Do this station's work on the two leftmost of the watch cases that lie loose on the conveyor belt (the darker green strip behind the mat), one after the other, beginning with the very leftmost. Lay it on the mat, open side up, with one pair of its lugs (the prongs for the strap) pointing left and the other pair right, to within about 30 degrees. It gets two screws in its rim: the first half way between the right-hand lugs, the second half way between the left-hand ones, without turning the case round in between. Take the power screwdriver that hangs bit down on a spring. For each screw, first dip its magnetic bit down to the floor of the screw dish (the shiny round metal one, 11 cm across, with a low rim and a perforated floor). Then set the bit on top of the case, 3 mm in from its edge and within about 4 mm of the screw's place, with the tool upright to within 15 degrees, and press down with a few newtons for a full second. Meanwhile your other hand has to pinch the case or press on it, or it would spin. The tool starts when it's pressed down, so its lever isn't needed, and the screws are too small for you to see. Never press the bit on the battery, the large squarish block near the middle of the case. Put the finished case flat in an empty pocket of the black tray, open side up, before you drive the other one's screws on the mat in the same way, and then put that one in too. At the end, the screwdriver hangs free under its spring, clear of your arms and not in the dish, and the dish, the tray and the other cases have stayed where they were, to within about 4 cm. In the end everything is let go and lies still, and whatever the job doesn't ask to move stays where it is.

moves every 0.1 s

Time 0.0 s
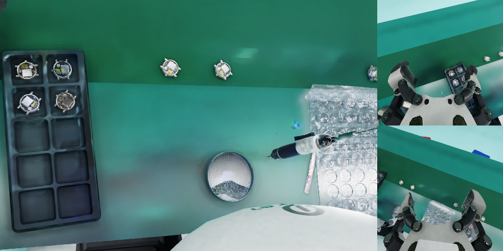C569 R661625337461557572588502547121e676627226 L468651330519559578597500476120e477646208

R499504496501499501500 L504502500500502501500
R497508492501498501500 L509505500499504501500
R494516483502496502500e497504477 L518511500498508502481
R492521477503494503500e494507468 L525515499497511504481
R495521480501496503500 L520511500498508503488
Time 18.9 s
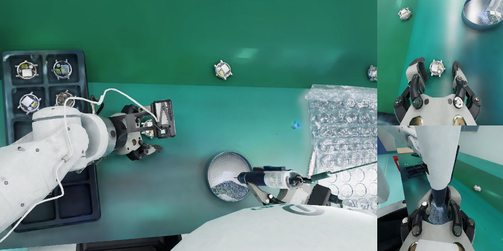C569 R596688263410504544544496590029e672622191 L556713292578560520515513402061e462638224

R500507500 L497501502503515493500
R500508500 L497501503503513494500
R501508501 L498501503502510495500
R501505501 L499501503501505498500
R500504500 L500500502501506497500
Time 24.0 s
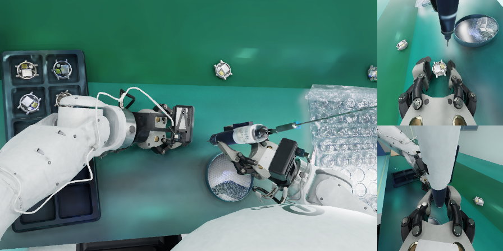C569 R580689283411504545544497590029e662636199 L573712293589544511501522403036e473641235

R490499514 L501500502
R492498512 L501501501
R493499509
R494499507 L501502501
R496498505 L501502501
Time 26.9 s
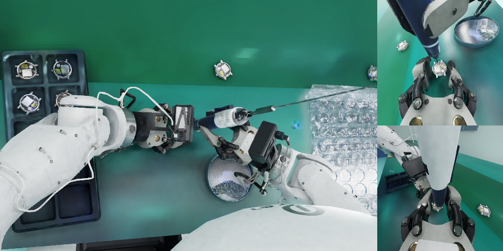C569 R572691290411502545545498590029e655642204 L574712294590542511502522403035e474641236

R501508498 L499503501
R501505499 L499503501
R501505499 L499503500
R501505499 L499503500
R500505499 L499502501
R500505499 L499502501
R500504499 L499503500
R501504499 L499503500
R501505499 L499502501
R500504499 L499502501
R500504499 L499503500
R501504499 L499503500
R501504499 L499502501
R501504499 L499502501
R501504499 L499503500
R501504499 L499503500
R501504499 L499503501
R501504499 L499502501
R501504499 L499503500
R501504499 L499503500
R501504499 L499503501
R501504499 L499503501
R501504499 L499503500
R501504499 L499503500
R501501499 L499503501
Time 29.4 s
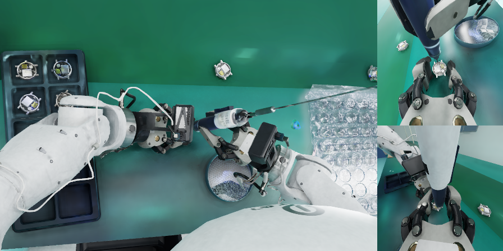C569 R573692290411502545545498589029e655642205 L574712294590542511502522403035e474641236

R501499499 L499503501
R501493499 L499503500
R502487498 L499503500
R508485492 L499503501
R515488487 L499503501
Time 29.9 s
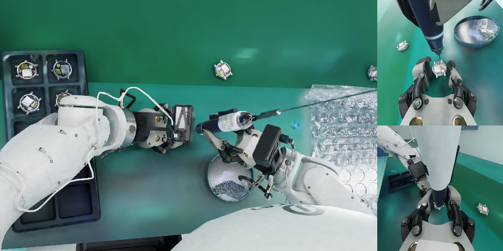C569 R574688287410504544544498590029e658640202 L574712294590542511502522403035e474641236

R521494479 L499503500
R524496475501500500490 L499503500
R522498475501500499490 L499503500
R522498475502500499490 L499503501
R523497474 L499503501
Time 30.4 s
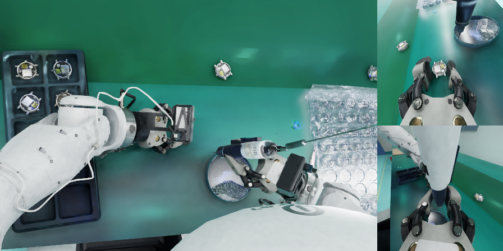C569 R585688275411504545544496589029e666631195 L574712294590542511502522403035e474641236

R525499473 L499503500
R523502475501500499490 L499503500
R522506476 L499503501
R515511484 L499503500
R508513493 L499503500
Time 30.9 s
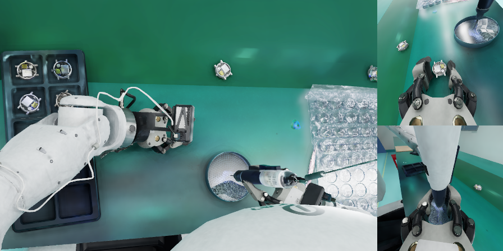C569 R595691264411505545544495590029e670625191 L574712294590542511502522403035e474641236

R502509499 L499502500
R500506501 L499502501
R500503501 L499503500
R501503500 L499503500
R501502500 L499503501
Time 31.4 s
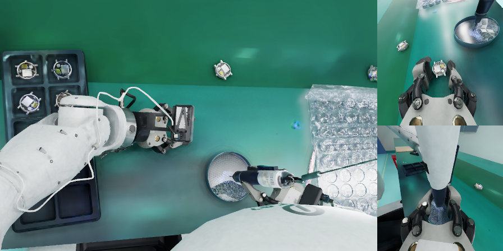C569 R595693264411503545544495589029e669626192 L574712294590543511502522403035e474641236

R501500500 L499503501
R500492501 L499503500
R499484502 L499503500
R492483511 L499502500
R485486519 L499502500
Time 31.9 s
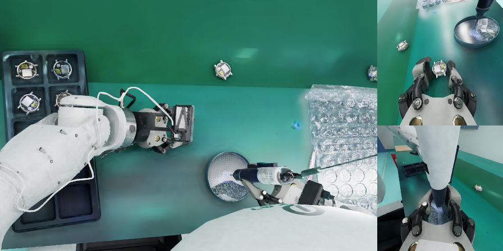C569 R593689266411506544544495590029e670625192 L574712294590543511502522403035e474641236

R479490526 L499503500
R476493529 L499503500
R476495529 L499503500
R479497526 L499503500
R482499522 L499503500
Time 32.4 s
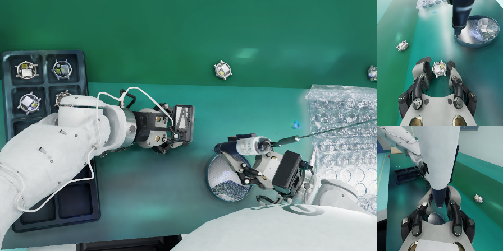C569 R582688279411505544544494590029e664633196 L574712294590543511502522403035e474641236

R486500518 L499502500
R489499514 L499502500
R491499511 L499503500
R494499507 L499503500
R495500506 L499503500
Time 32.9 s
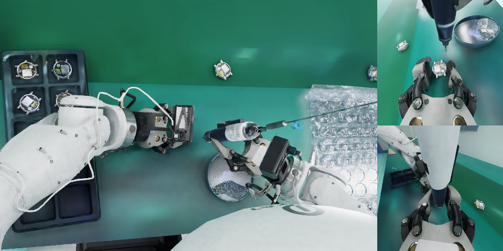C569 R577689284411504545544494589029e660638200 L574712294590543511502523403035e474641236

R495501506 L499502500
R495500506 L499502500
R496500506 L499503500
R495501505 L499503500
R495501505 L499502500
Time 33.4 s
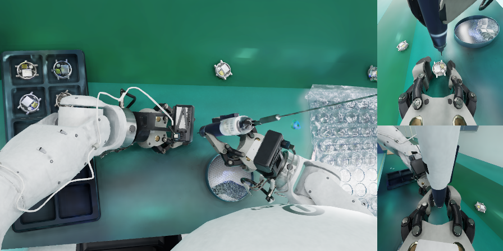C569 R575690287411504545545494589029e658640201 L574712294590543511502523403035e474641236

R497500503 L499502500
R499499502 L499503500
L499503500
L499502500
L499502500
L499503500
L499503500
L499503500
L499503500
L499503500
L499503500
L499503500
L499503500
R496500500 L499503500
R492500501 L499503500
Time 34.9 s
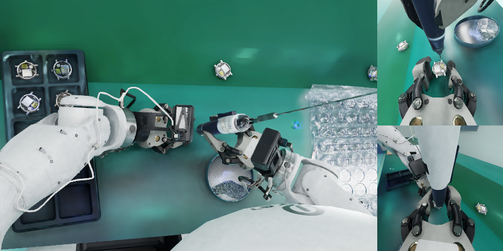C569 R573690288411504545544495589029e657641202 L574712294590543511502523403035e474641236

R485501501 L499503500
R483502501 L499503500
R484502500 L499502500
R491502500 L499503500
R493502500 L499503500
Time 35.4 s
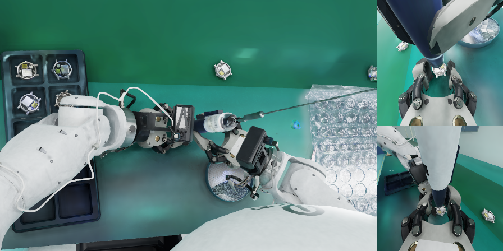C569 R567690288411504545544495589029e654643203 L574712294590543511502523403035e474641236

R493502501 L499503500
R493502500 L499503500
R496504500 L499503500
R499507499 L499503500
R501507499 L499503500
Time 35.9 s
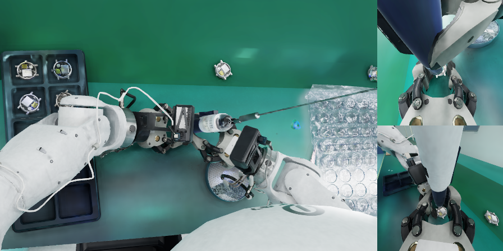C569 R565691288411504545544494589029e652644203 L574712294590543511502523403035e474641236

R502507498 L499503500
R501505499 L499502500
R501504499 L499502500
R501504499 L499503500
R501504499 L499503500
R501504499 L499502500
R501504499 L499502500
R501504499 L499503500
R501504499 L499503500
R501503499 L499502500
R501503499 L499502500
R501503499 L499502500
R501503499 L499502500
R501503499 L499502500
R501503499 L499502500
R501503499 L499502500
R501503499 L499502500
R501503499 L499502500
R501503499 L499502500
R501503499 L499502500
R501503499 L499502500
R501503499 L499502500
R501503499 L499502500
R501503499 L499502500
R501501499 L499502500
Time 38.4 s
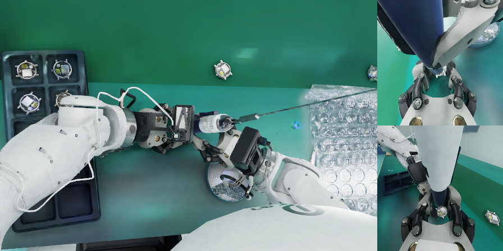C569 R565692288411503545544494589029e652644203 L574712294590543511502523403035e474641236

R501498499 L499502500
R501492499 L499502500
R502486498 L499502500
R509485493 L499502500
R516487489 L499502500
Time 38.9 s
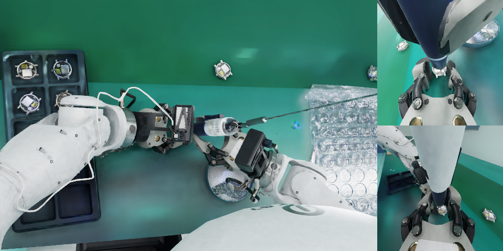C569 R567689286411505544544494590029e655641201 L574712294590543511502523403035e474641236

R523492483 L499500500
R526494480 L499497500
R525496480 L499495500
R526496480 L494489500
R527495479 L490482501
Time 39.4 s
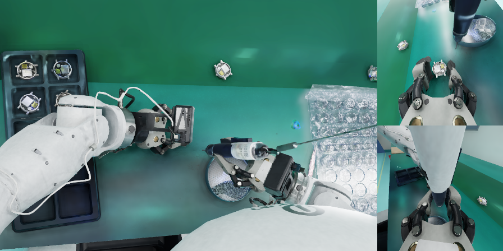C569 R580688275411505544544494590029e664633195 L572710293589544511501522403035e471640234

R528496478 L488480501500498499490
R517497487 L493486501
R516497488 L485489499
R521496485 L472489499
R522497484 L470490499500498499490
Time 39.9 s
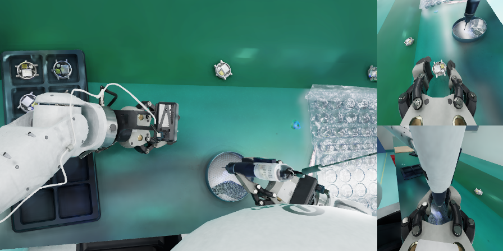C569 R590688268411505544544494590029e669626192 L563706292589545512502522403035e464637231

R514497490 L471493498
R509497494 L469495497500498499490
R507496496 L464497499
R505496498 L479496500501498499490
R502496500 L479496500
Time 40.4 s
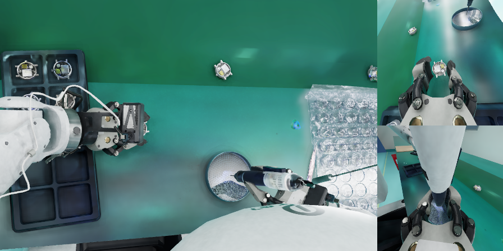C569 R595688263411505544544495590029e671622191 L547704291588545515505522403035e454632226

R500496502 L472495498500498498490
R500496502 L463498499
R500496502 L478498500
R500496502 L478498500501498500490
R500497501 L471496499
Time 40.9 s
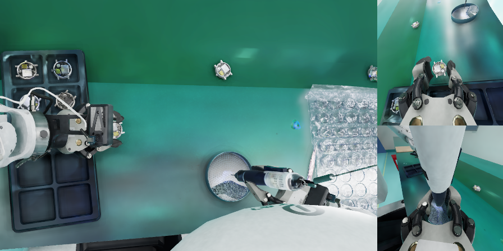C569 R595688264411505545544495589029e671622191 L533704289588544517508522403035e448627224

L464498498500498500490
L477499500
L482500500
L482499500501499498490
L479501500e497498495
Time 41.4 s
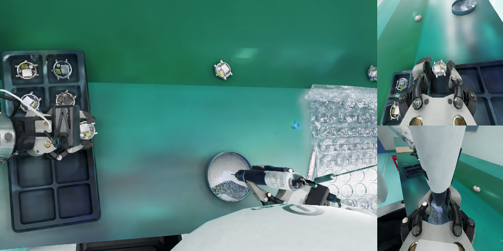C569 R595687264411504545544494589029e672622191 L522705289588544519510522403035e445624222

L484501499500499500490
L488499501
L494498502
L495500502
L495500501
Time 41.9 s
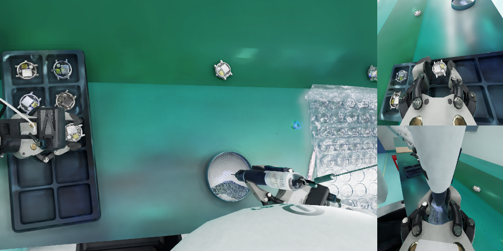C569 R595687264411504545544494589029e672622191 L516706288587545519510522403035e444623221

L495501502501499499490
L496501503
L496501502
L498500502
L500499503
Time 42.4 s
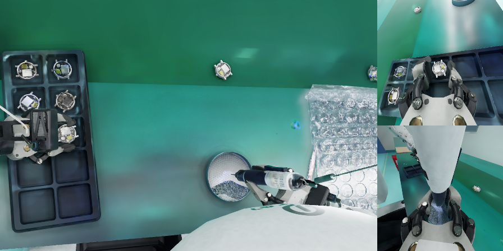C569 R595687264411504545544495589029e672622191 L513708287587545520511522403035e445624221

L502498503
L502497503
L501496503
L501496503
L501496503
